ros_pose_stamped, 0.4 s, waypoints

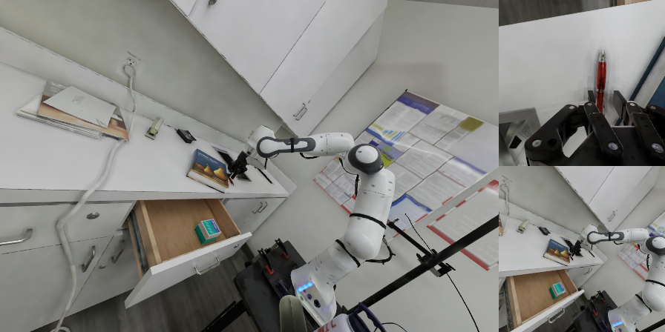R 621 87 25, -3 2 -100, 19 98 1, 32. Camera 156 789 374, 49 -83 -26, -59 -54 61
pose: {position: {x: 0.6208, y: 0.0871, z: 0.0247}, orientation: {x: -0.095, y: -0.995, z: -0.008, w: 0.017}}
gripper: {position: 0.0315}

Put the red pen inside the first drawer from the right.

pose: {position: {x: 0.6228, y: 0.0843, z: 0.0158}, orientation: {x: -0.096, y: -0.995, z: 0.002, w: 0.000}}
gripper: {position: 0.0320}
